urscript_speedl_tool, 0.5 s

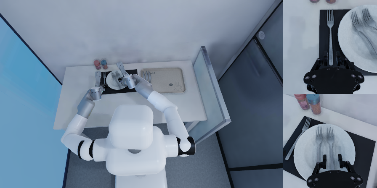R -173 1075 731, -35 71 61, 87 0 50, 31. L -331 1100 676, -6 70 71, 100 0 9, 21. Camera 1165, -1 88 47, 100 1 0

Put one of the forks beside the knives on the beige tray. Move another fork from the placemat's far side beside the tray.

speedl(in_tool([-0.052, 0.001, 0.044, 0.01, 0.01, -0.01]), a=5) # right
rq_move(193) # right
speedl(in_tool([-0.055, -0.001, 0.058, 0.02, -0.02, 0.00]), a=5) # left
rq_move(180) # left
